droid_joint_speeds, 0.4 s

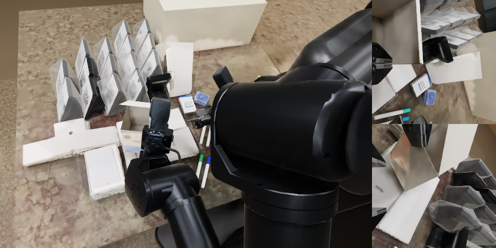R joints -12 -38 77 -128 -64 15 -60, 236 40 196, 59 41 -70, 35 -91 -24, 55. L joints 43 23 0 -135 -4 29 -36, 275 151 203, 56 -60 -57, -73 -68 -1, 3. Camera -13 407 820, 34 -44 -83, -64 -76 14

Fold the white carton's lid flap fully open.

[-0.20, -0.13, 0.06, -0.15, 0.35, 0.27, 0.42, 0.41, 0.00, 0.01, 0.00, 0.00, 0.01, 0.00, 0.01, 1.00]
